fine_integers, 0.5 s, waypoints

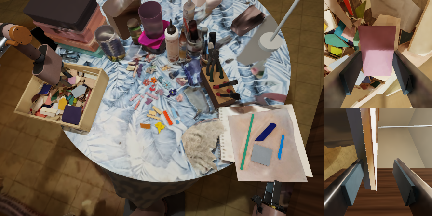R 300 -517 44, 96 -28 1, -1 1 100, 39. L 660 354 74, -5 -10 -99, 97 22 -7, 41. Camera 330 -190 734, 31 13 -94, 9 -99 -11
30002,-51736,4394,13206,9968,9994,3908,65976,35393,7381,19430,24407,-1686,4105

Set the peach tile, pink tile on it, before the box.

22947,-49769,5726,13245,10028,10014,4018,66304,34803,6890,18770,24890,-1686,2156
